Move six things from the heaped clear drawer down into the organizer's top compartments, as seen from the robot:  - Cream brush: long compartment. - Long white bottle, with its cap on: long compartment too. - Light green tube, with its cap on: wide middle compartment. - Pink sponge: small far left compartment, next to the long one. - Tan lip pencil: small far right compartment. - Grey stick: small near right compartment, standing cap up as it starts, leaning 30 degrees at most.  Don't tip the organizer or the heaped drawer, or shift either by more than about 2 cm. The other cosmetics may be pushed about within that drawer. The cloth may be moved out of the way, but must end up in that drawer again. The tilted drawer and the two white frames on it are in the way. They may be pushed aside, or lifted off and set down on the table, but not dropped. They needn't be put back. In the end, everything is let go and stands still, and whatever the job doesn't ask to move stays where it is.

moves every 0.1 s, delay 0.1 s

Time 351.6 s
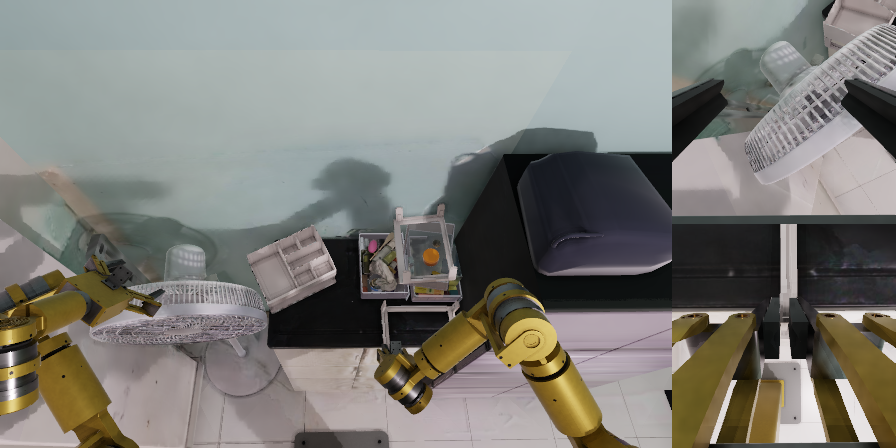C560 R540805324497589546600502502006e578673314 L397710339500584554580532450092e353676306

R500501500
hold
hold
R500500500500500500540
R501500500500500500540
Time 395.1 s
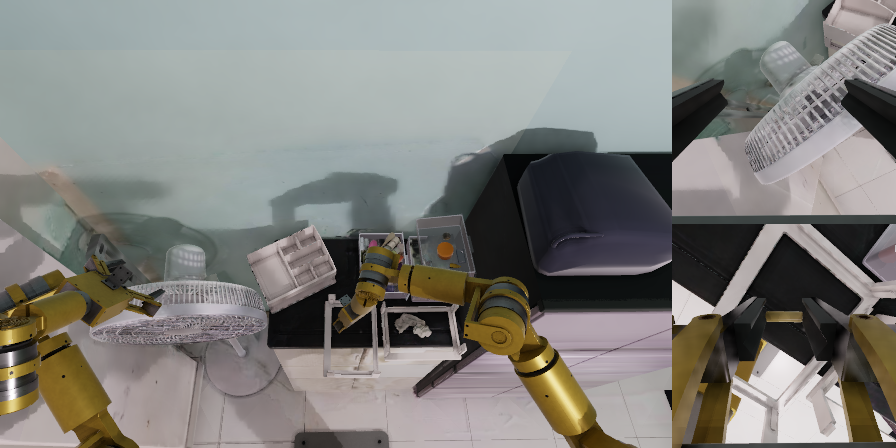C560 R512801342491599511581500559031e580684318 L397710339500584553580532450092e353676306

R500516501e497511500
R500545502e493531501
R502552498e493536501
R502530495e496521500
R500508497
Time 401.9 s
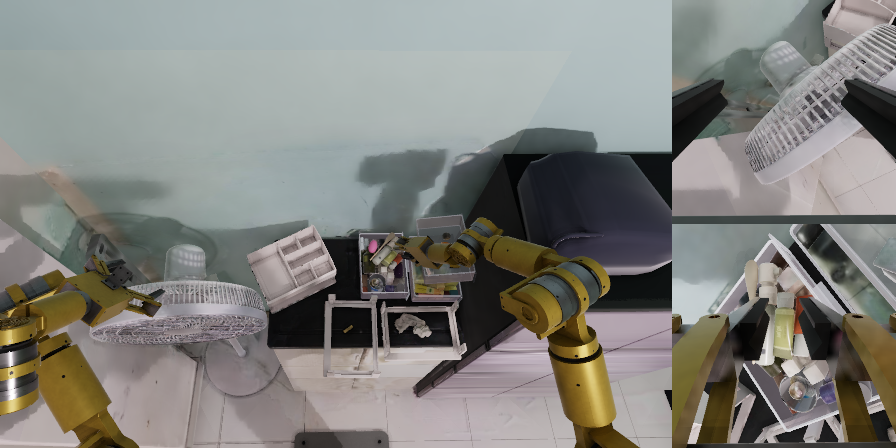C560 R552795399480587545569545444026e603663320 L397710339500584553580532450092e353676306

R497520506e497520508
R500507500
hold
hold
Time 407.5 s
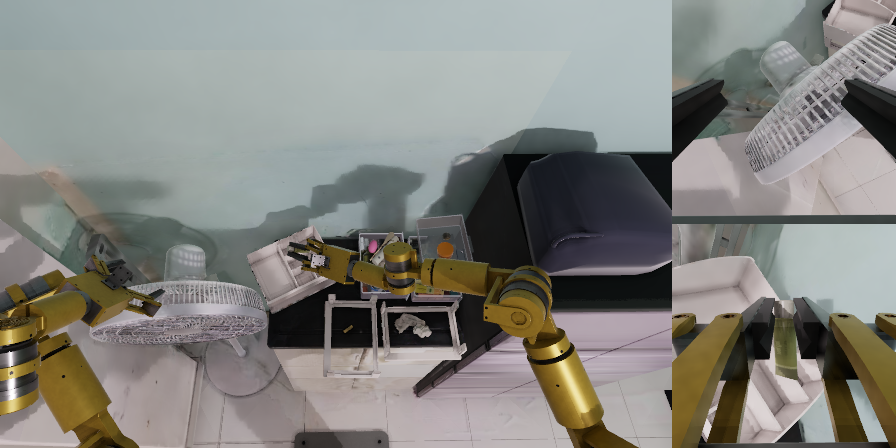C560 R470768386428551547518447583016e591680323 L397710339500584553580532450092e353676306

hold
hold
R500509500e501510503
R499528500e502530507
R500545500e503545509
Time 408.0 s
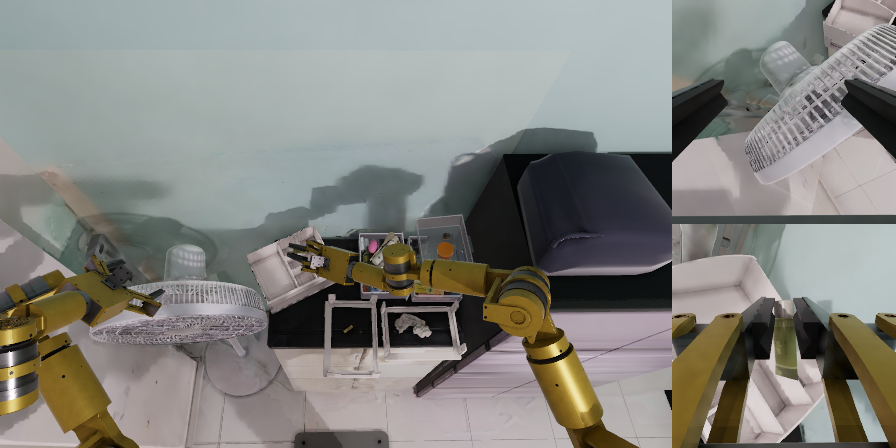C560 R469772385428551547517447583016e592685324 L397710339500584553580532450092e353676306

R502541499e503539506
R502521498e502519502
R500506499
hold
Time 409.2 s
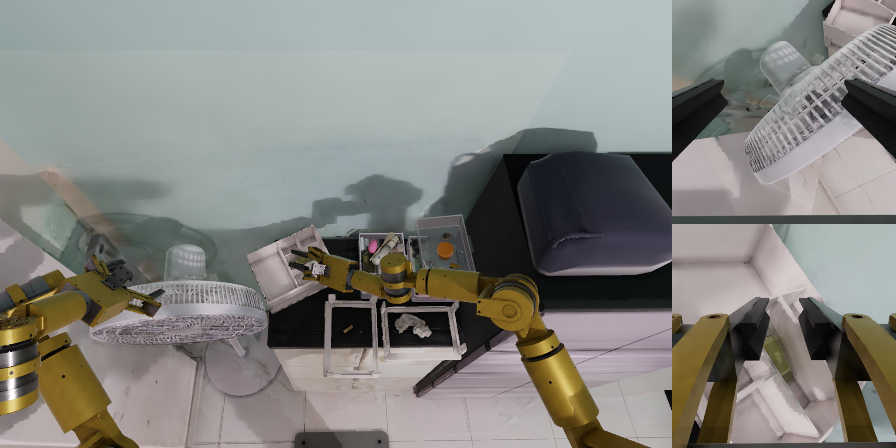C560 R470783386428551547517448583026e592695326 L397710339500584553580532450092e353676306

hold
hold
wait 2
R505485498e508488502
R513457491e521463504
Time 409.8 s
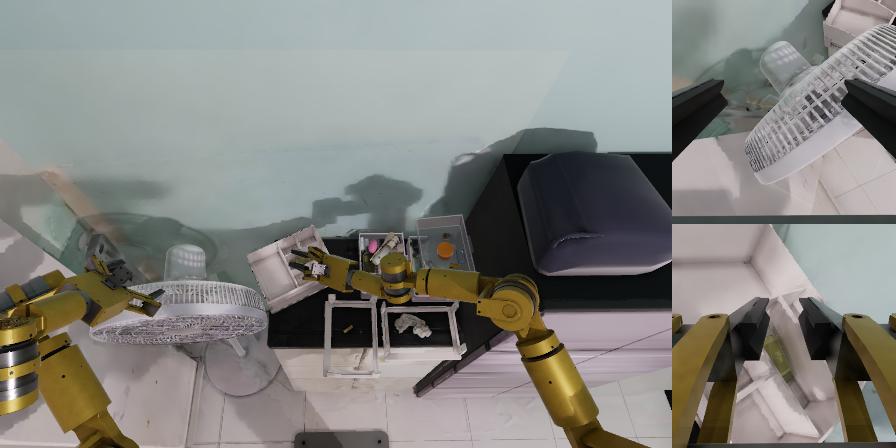C560 R470781385428551547517448584026e594692326 L397710339500584553580532450092e353676306

R515448491e523457502
R508466497e513475500
R502489501
hold
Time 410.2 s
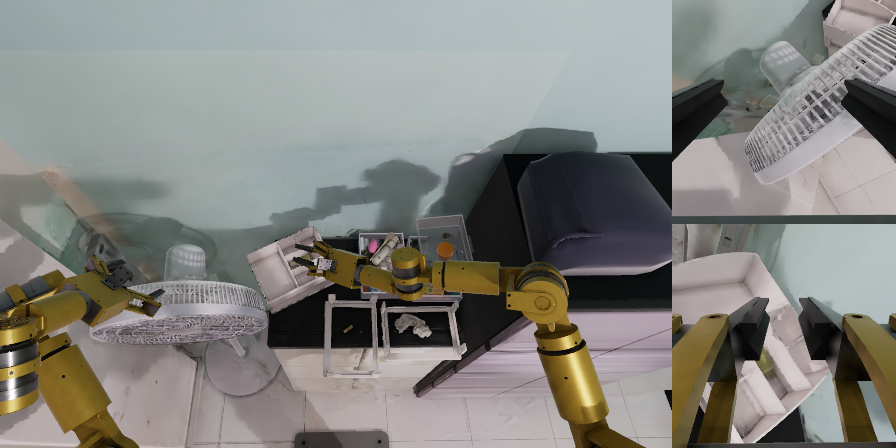C560 R474768383428551547517447583026e599682327 L397710339500584553580532450092e353676306

hold
hold
R500500500500500500507
R500500500500500500507
R500500500500500500505
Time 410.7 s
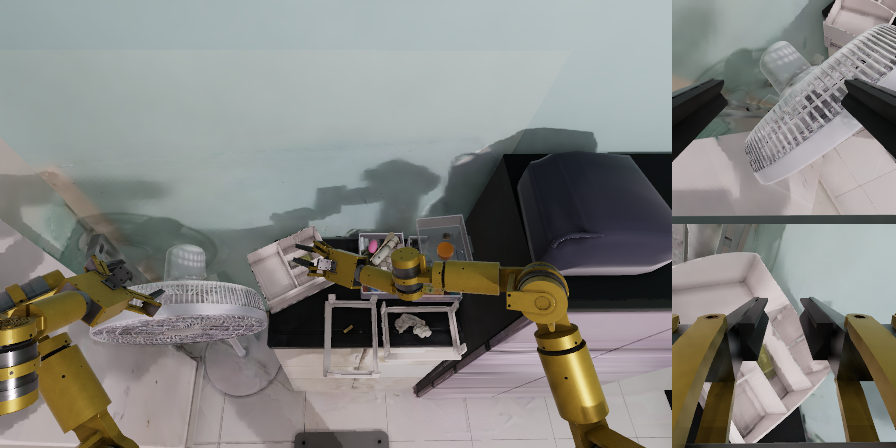C560 R474768383428551547517447583031e599682327 L397710339500584553580532450092e353676306

hold
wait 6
R503501499499501500500e501499500
R510504499496503499500e503494499
R519507499493506498500e504487498
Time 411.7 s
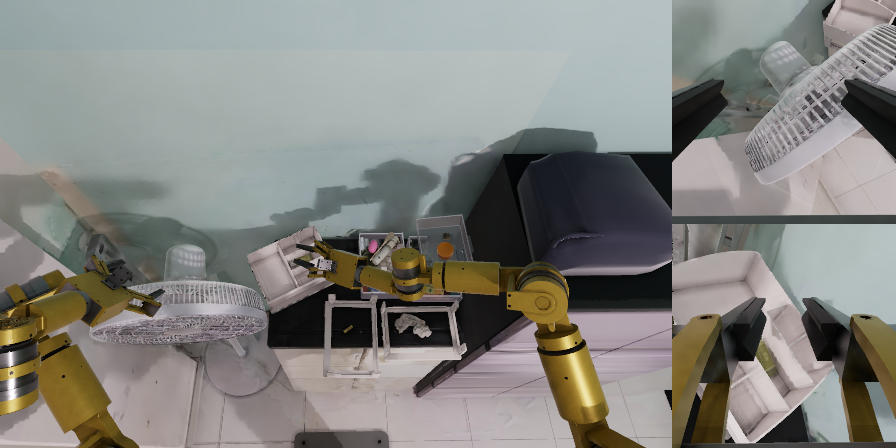C560 R476769382429552547519450585032e600681326 L397710339500584553580532450092e353676306

R530509500491509497500e505481496
R537510498489510496500e507476495
R543509497487512496500e508473494
R546507497487514496500e509472492
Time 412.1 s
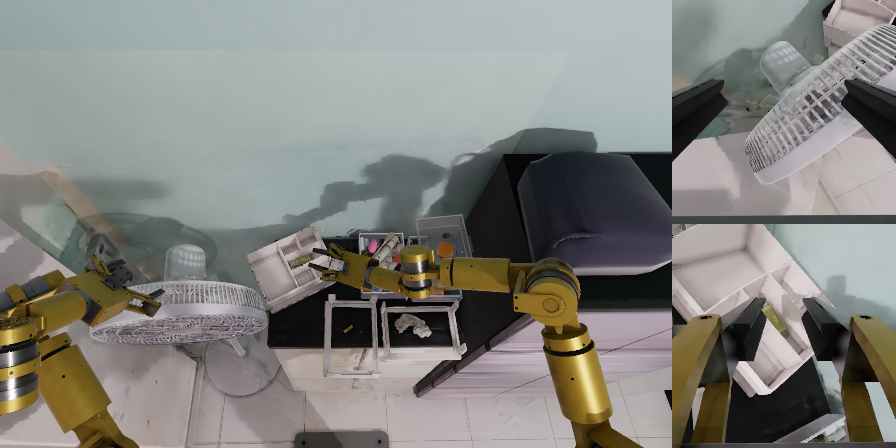C560 R491774381439564547530464588032e602673325 L397710339500584553580532450092e353676306

R546505495487514496500e508473491
R543503494488513497500e508475491
R538501495490512498500e507479492
R528500495493510498500e505485493
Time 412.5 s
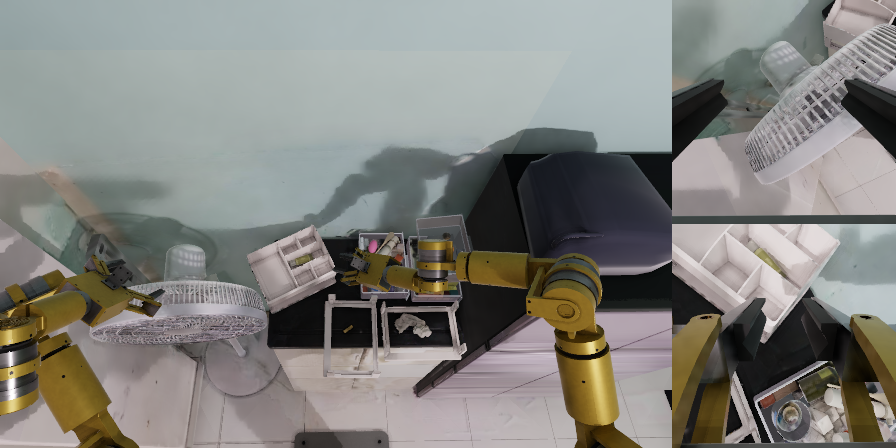C560 R508777378452575544546479586032e605664322 L397710339500584553580532450092e353676306

R516499498496506499500e503491496
R505499499e501496498
R502500501
hold
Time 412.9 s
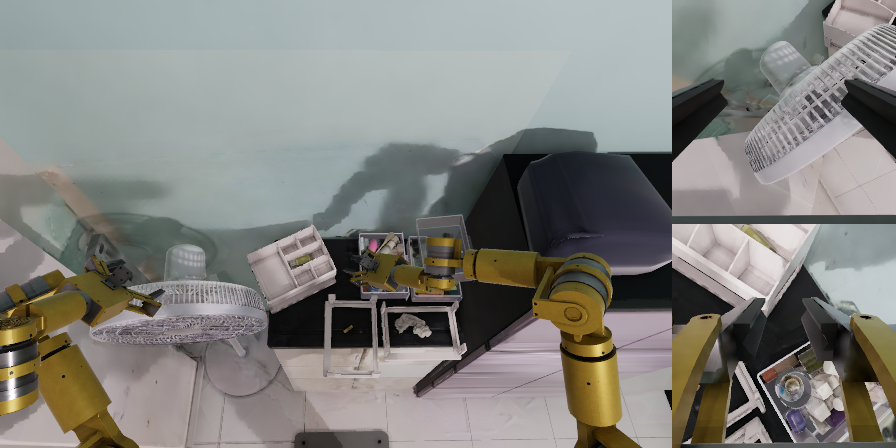C560 R513777378455578544550481584032e606660320 L397710339500584553580532450092e353676306

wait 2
R505503499499502500500e499498499
R519512496495508499500e497496497
R537522493490515498500e496493494
R550527491486521497500e494490492
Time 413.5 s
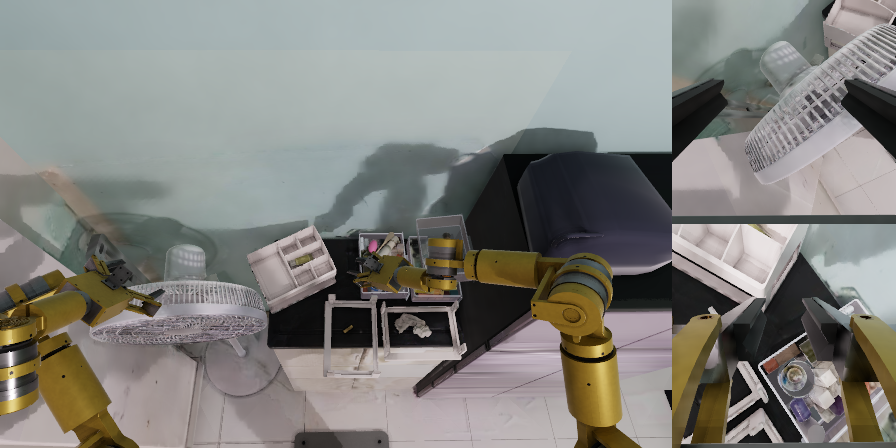C560 R521782376461582542560488579032e605659319 L397710339500584553580532450092e353676306

R558527491486525497500e493489491
R560522492488527498500e493489491
R555516494490526499500e494490491
R544510496493522499500e495492492
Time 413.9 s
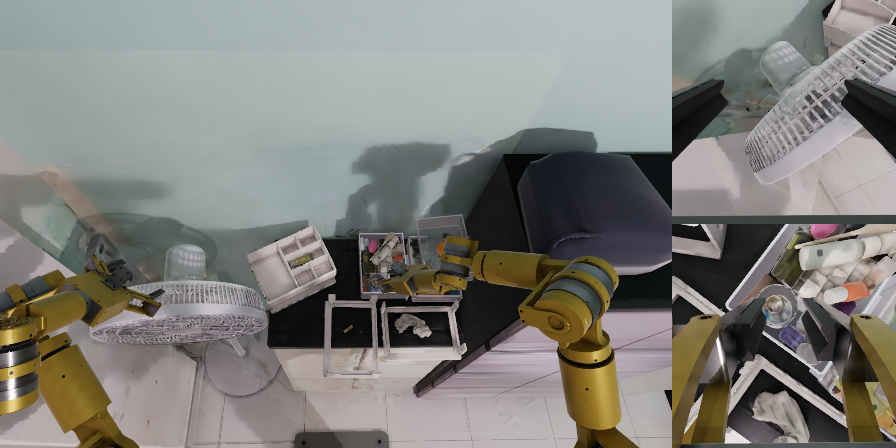C560 R545792372479590537586499552032e603655316 L397710339500584553580532450092e353676306

R526505498496513499500e496495495
R510502500499505500500e498498498
R503500501
hold
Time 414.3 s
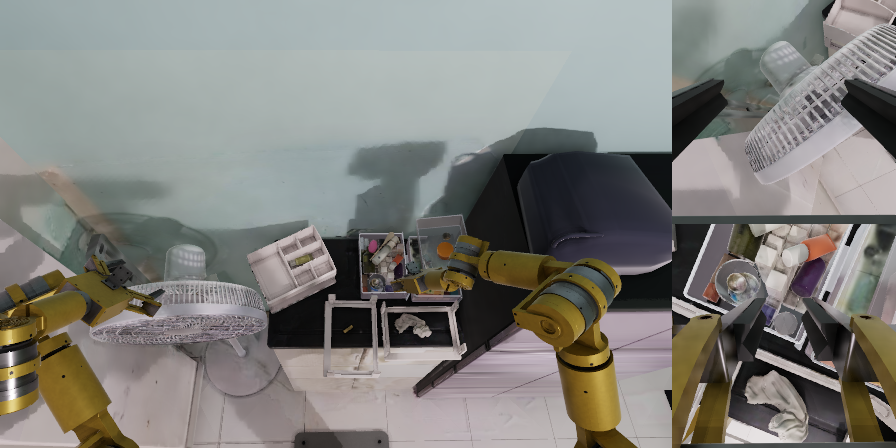C560 R552793372483592536591500541032e602653314 L397710339500584553580532450092e353676306

hold
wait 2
R500508500e496505502
R502524499e489514505
R503528497e488517506
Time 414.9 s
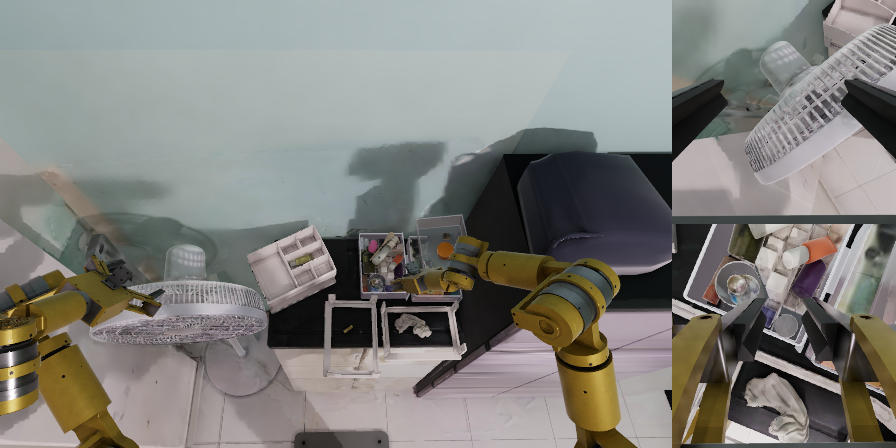C560 R551797373483591537591501540032e601654315 L397710339500584553580532450092e353676306

R502516496e493509503
R500505498
hold
hold
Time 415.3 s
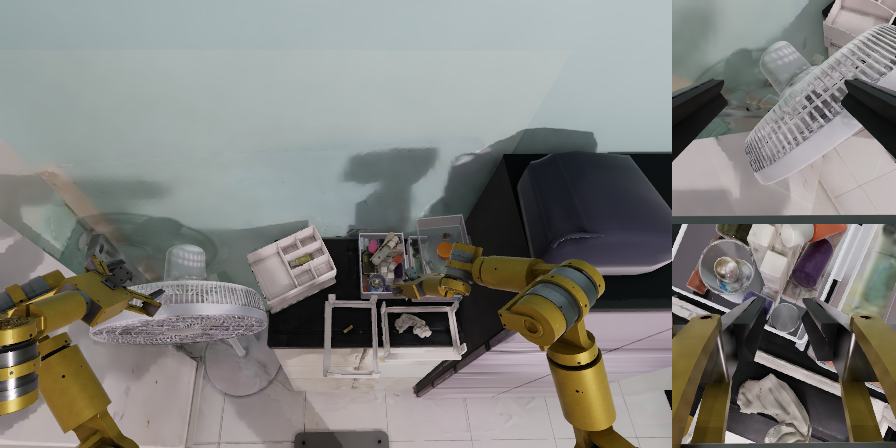C560 R552801371483592536591500541032e599658316 L397710339500584553580532450092e353676306

hold
R501500500500500500493
R500500500500500500493
R500500500500500500486
R500500500500500500486
R500500500500500500486
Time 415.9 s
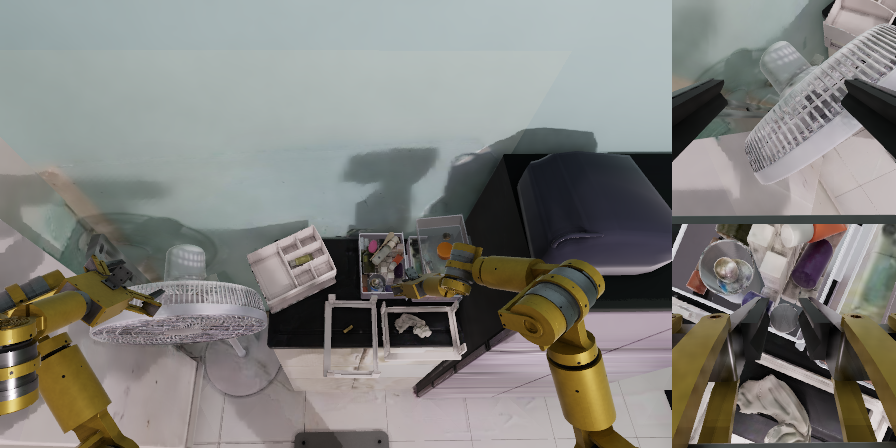C560 R552801372483592536591500541025e599658316 L397710339500584553580532450092e353676306

R500500500500500500493
R500500500500500500493
R500500500500500500493
hold
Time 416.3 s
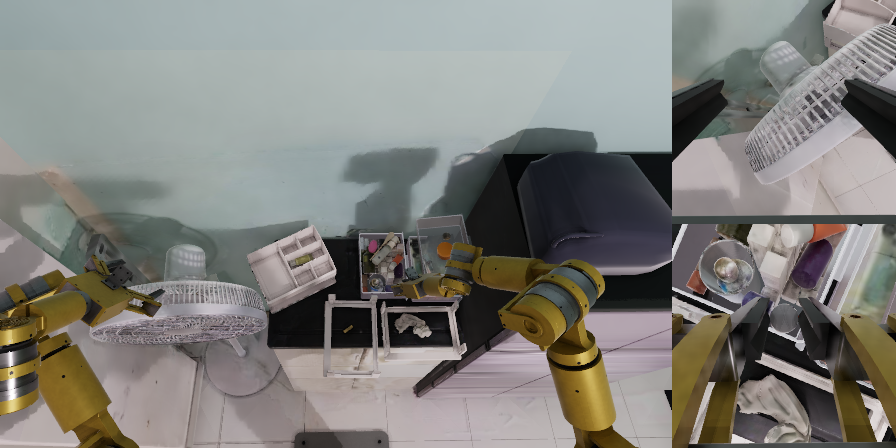C560 R552801372483592536591500541025e600656315 L397710339500584553580532450092e353676306

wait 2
R500487503e507493499
R499457506e521478493
R496434505e531466487
R494440504e526472487
R495470503e513487493
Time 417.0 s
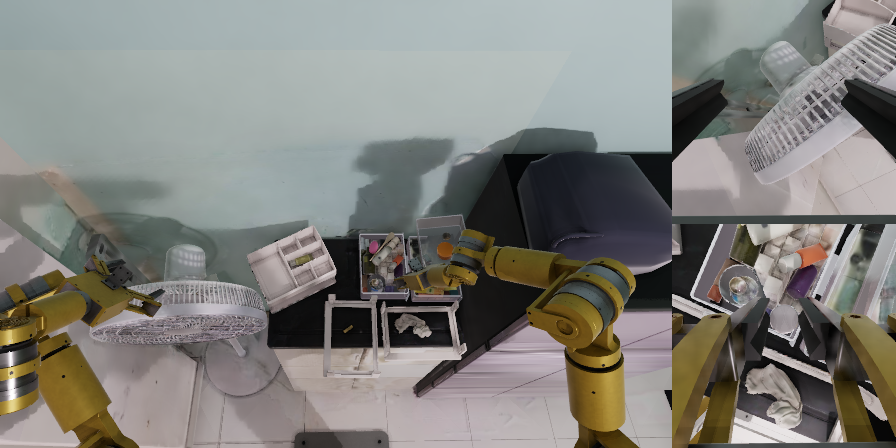C560 R552782372484592536591500541025e606649313 L397710339500584553580532450092e353676306

R498492502
hold
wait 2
R497499502500499500490e499502501
R488498506501497499490e496505503
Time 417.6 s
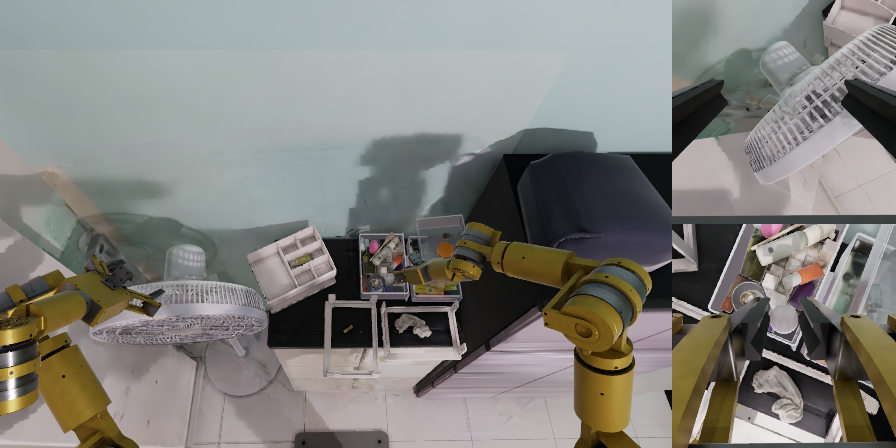C560 R551780373483592536591500541025e608648312 L397710339500584553580532450092e353676306

R477496512502495499490e490510506
R465494515503493499490e486514508
R456493517504491499490e482519509
R447492516504490500490e479523510
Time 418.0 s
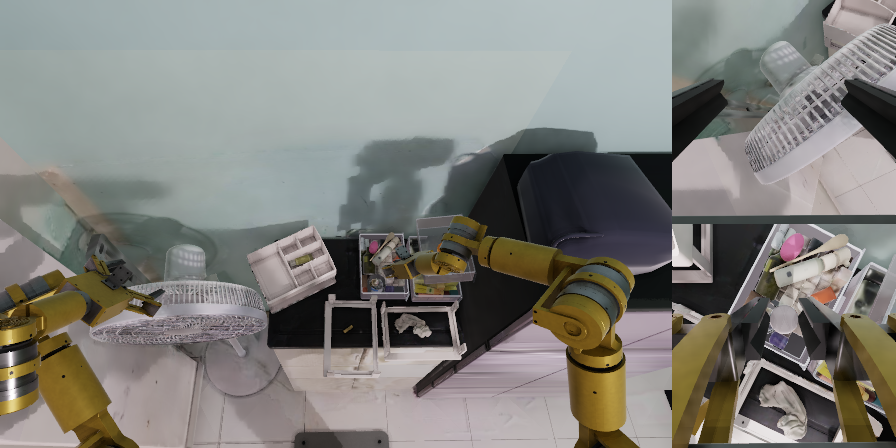C560 R538776379481590539587497550025e603653315 L397710339500584553580532450092e353676306

R443492514503490500490e477526509
R442491511503490501490e476529509
R444491507502491502490e477529507
R446491503501492502490e476531506
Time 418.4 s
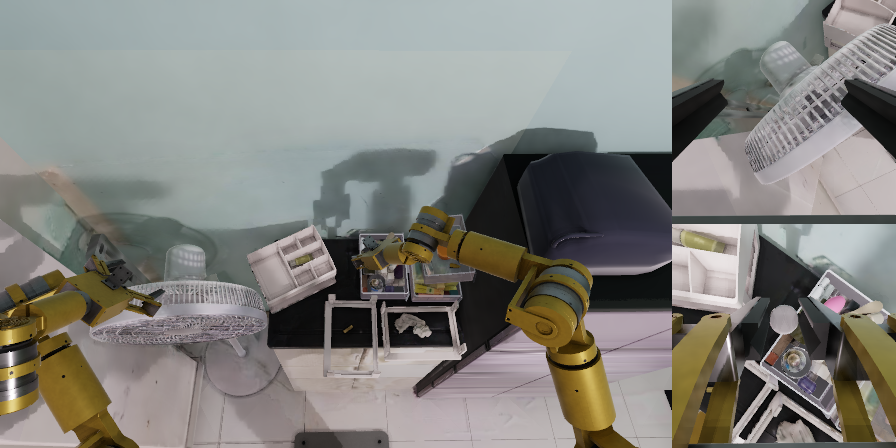C560 R515771385475588540578494562025e595663318 L397710339500584553580532450092e353676306

R451493499500493502490e477531504
R457495496499494502490e479529502
R464496496499496502490e482526501
R473498495499497502490e486521500
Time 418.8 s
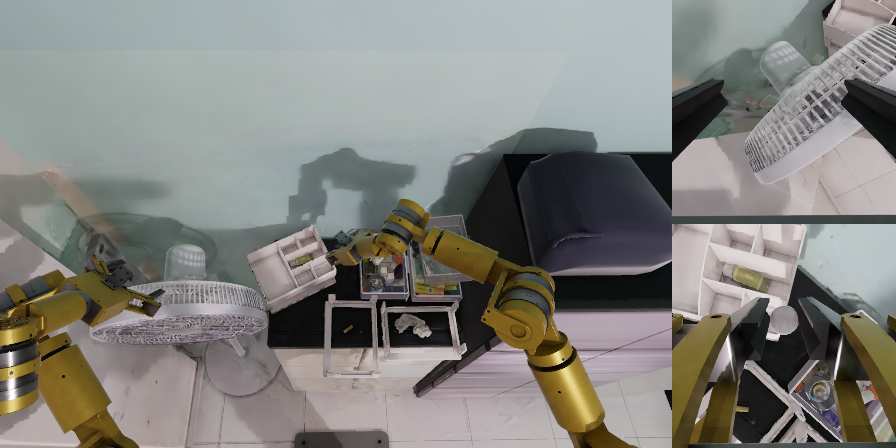C560 R497768384469587537573497568025e587674319 L397710339500584553580532450092e353676306

R480499495499497502490e490515500
R489500497e494509500
R496500498e497504500
R498500499
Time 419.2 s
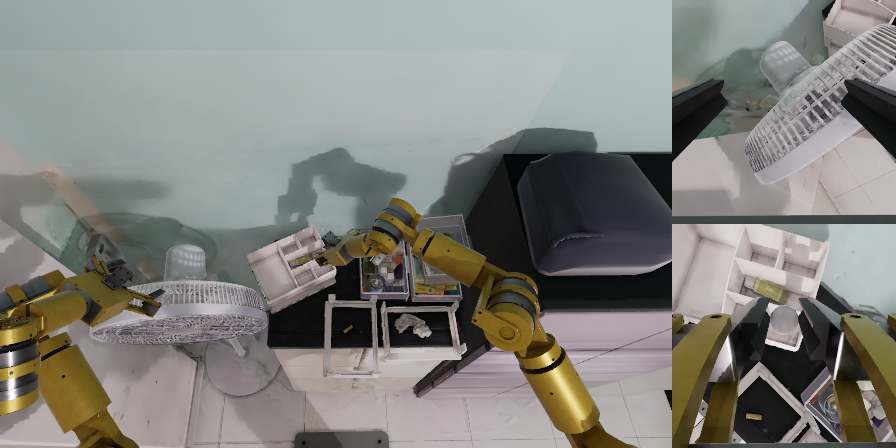C560 R492767383467587536571498570025e583679319 L397710339500584553580532450092e353676306

hold
hold
hold
hold
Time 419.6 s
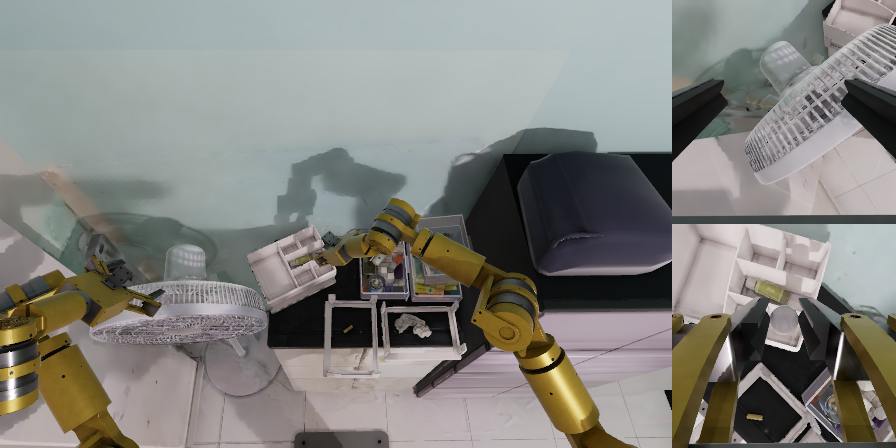C560 R492767383467587536571498570025e583681319 L397710339500584553580532450092e353676306

R500518501e499509502
R499550500e498526504
R500558497e497530504
R501533494e498516502
R500510496
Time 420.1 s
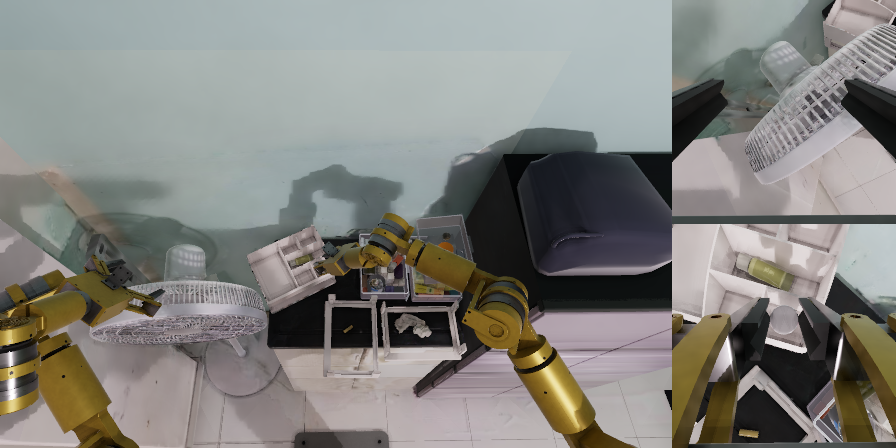C560 R491784382467587536571498570025e583687320 L397710339500584553580532450092e353676306

hold
hold
hold
R500501500500500500514
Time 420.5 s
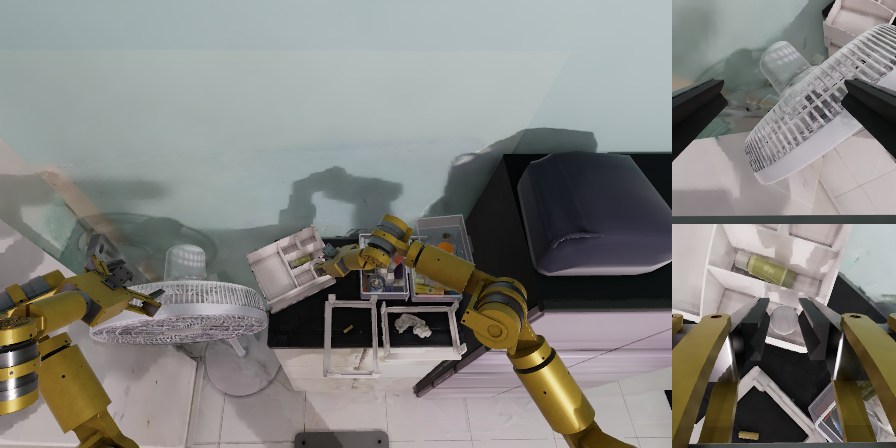C560 R491784382467587536571498570025e582688320 L397710339500584553580532450092e353676306

R500500500500500500510
R500500500500500500507
hold
hold
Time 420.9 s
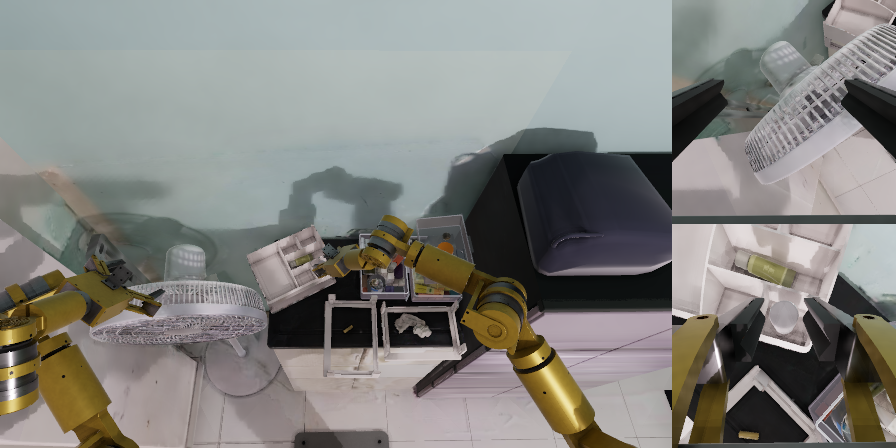C560 R491784382467587536571498570034e582688320 L397710339500584553580532450092e353676306

hold
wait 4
R501487499e502492500
R504463496e507474499
R504456497e508469498
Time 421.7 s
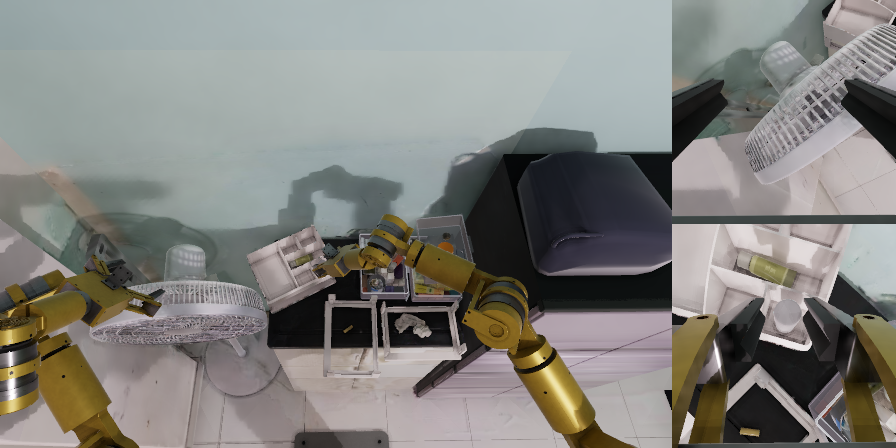C560 R492778381467587536571498570034e583685320 L397710339500584553580532450092e353676306

R502473501e504483498
R500492501
hold
hold
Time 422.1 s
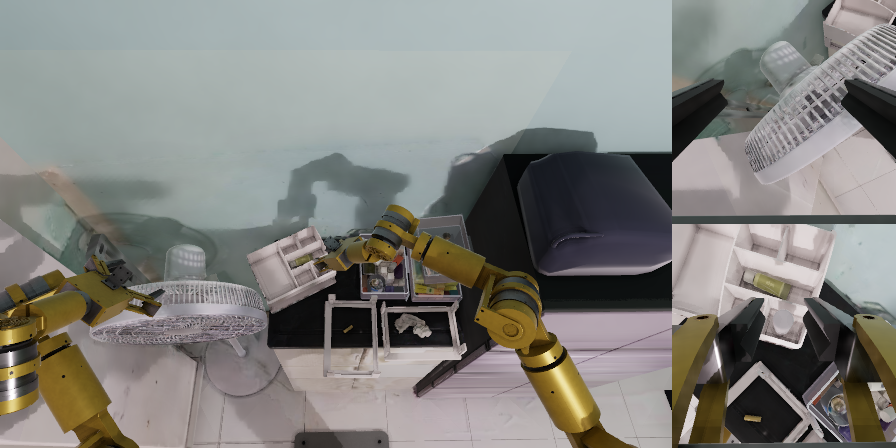C560 R492771381467587536571498570034e585678320 L397710339500584553580532450092e353676306

hold
R503499501e502499501
R509497503500502500500e506493501
R519494506500505500500e510485501
R528490509501507500500e515477500
R538488510501509499500e520471499
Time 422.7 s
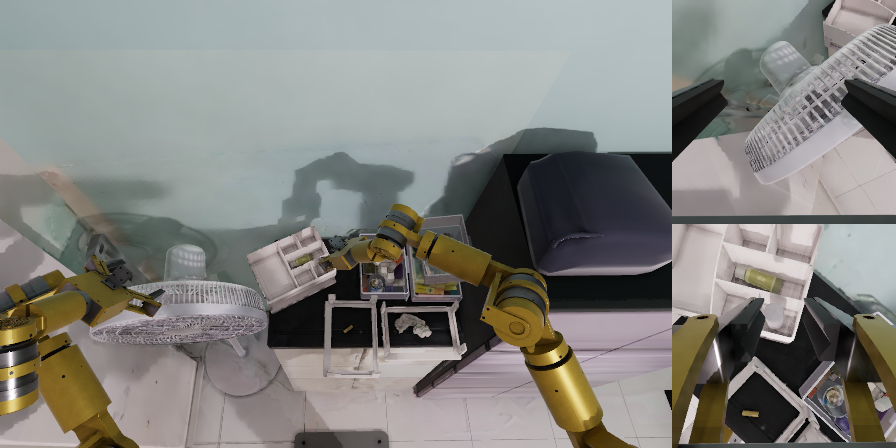C560 R499770383469587538575498566034e589673320 L397710339500584553580532450092e353676306

R547486510500511500500e525466497
R553485508500513501500e529462494
R559485504500514501500e532461491
R564485499499515501500e535460487
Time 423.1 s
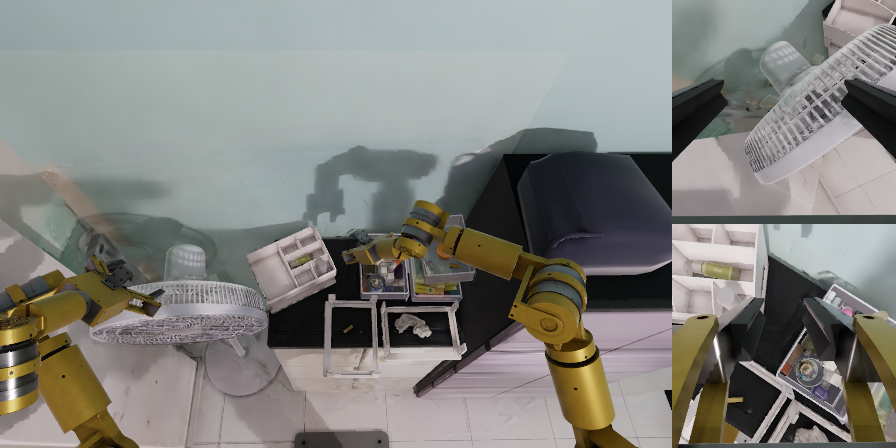C560 R520766385476587542586500550034e600659317 L397710339500584553580532450092e353676306

R566486493498516502500e536461484
R564488488497516503500e537464482
R562491482497516504500e537467480
R556494478497515505500e535471479
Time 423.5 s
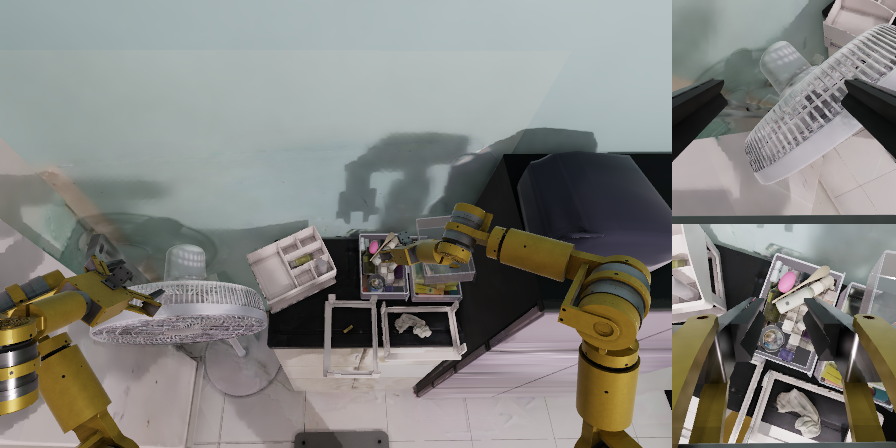C560 R547763379482589543596506528034e614645311 L397710339500584553580532450092e353676306

R550495475496514505500e532475479
R542497475496513504500e528481481
R532498478497510504500e522486484
R523499482498507503500e518489487
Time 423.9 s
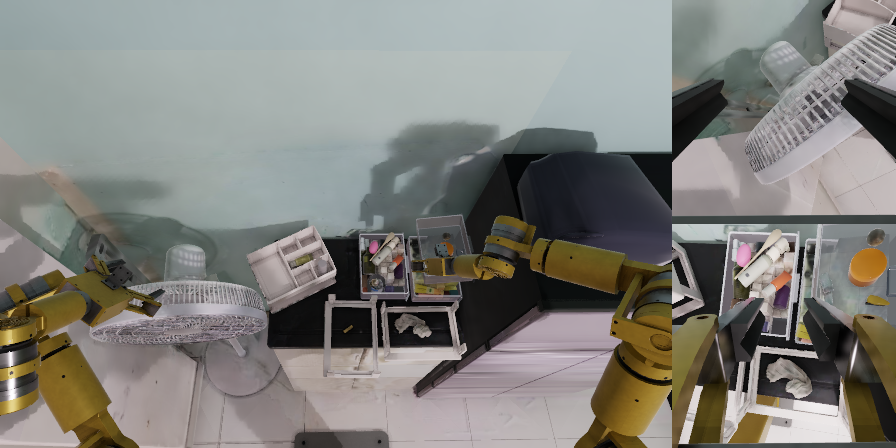C560 R565762369484590541599513509034e625637304 L397710339500584553580532450092e353676306

R514499490499504502500e510494492
R505499496e504498497
R502499499
hold
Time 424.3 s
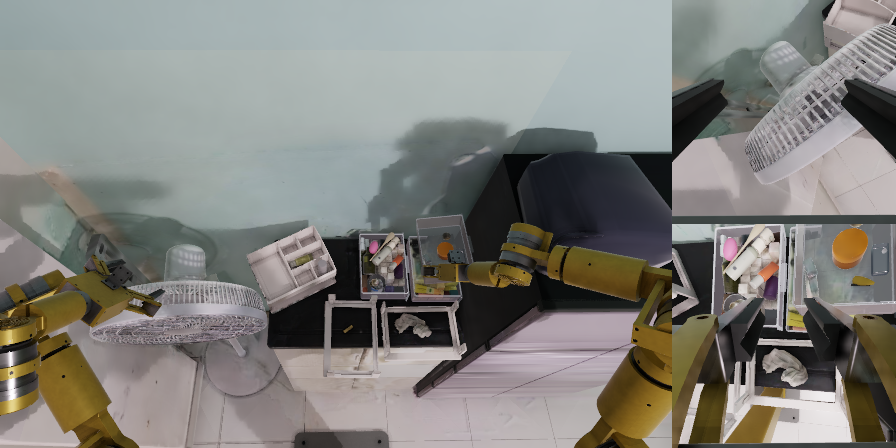C560 R568762367484590540599515505034e629635302 L397710339500584553580532450092e353676306

hold
hold
L500500500500500500460
L500500500500500500460
L500500500500500500460
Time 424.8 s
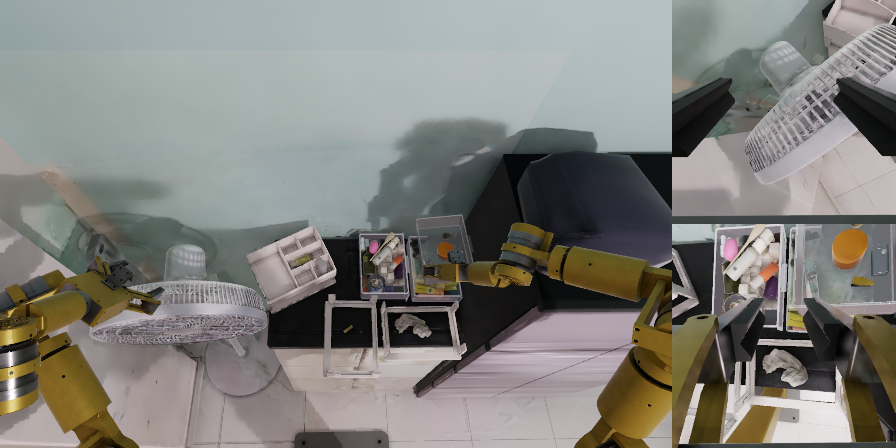C560 R568762367484590540599515505034e629635302 L397710339500584553580532450063e353676306

L500500500500500500469
L500500500500500500486
L500500500500500500495
hold
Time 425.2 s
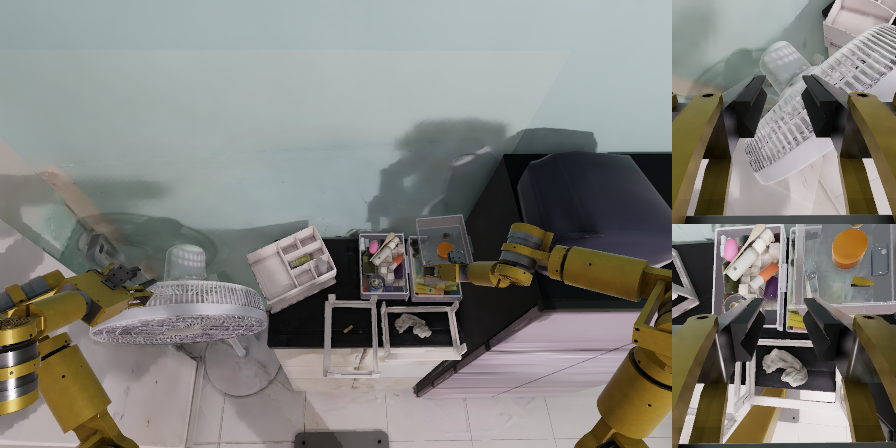C560 R568762367484590540599515505034e629635302 L397710339500584553580532450032e354676306

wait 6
L505501499499501500500e502498501
L519504497496505501500e508493503
L537509493493509503500e516487506
L552514487489512504500e525480508
